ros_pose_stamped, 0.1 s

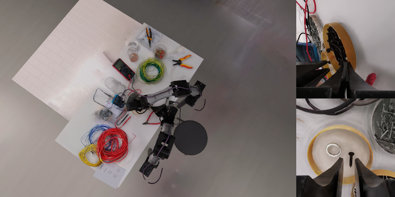R 314 38 29, 38 16 -91, 27 -96 -6, 15. L 212 -29 24, 80 -31 -51, -52 6 -85, 0. Camera 146 136 1351, 10 -15 -98, -83 -56 0
right_pose: {position: {x: 0.3136, y: 0.0380, z: 0.0292}, orientation: {x: -0.969, y: -0.128, z: -0.202, w: 0.057}}
right_gripper: {position: 0.0148}
left_pose: {position: {x: 0.2124, y: -0.0293, z: 0.0235}, orientation: {x: -0.540, y: 0.683, z: -0.423, w: 0.252}}
left_gripper: {position: 0.0000}

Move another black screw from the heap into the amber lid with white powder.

right_pose: {position: {x: 0.3133, y: 0.0371, z: 0.0497}, orientation: {x: -0.969, y: -0.131, z: -0.201, w: 0.056}}
right_gripper: {position: 0.0149}
left_pose: {position: {x: 0.2082, y: -0.0227, z: 0.0100}, orientation: {x: -0.536, y: 0.700, z: -0.403, w: 0.247}}
